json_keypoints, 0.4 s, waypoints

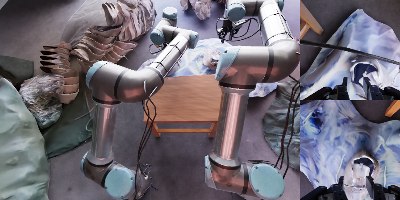R 794 -315 258, -12 -1 -99, -23 97 2, 45. L 732 56 244, -6 15 -99, 89 46 1, 32. Camera 2 3 1145, 43 17 -89, -1 -98 -19
{"right": {"points": [807.9, -314.2, 377.1, 801.7, -346.3, 257.2, 786.5, -283.4, 258.6]}, "left": {"points": [739.8, 37.8, 362.8, 755.2, 67.7, 244.7, 709.0, 43.5, 244.0]}}

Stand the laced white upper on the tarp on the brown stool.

{"right": {"points": [818.2, -308.7, 309.6, 811.5, -340.6, 189.7, 796.5, -278.3, 191.1]}, "left": {"points": [743.8, 24.6, 290.9, 759.3, 54.7, 172.8, 712.8, 30.3, 172.2]}}
